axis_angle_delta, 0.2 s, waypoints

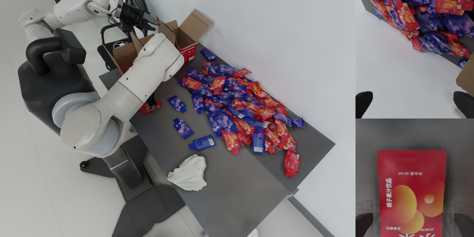R 290 88 27, 0 0 -100, 8 100 0, 81. L 452 226 374, 73 -48 -49, 6 76 -65, 81. Camera 48 -517 837, 32 45 -83, 81 -59 0

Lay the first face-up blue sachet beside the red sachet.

right position: 0.2 -0.1 2.5; rotation: 0.00 0.02 -1.00 0.7; gripper: 8.2
left position: 0.0 0.0 0.0; rotation: 0.53 0.61 -0.58 0.1; gripper: 8.2
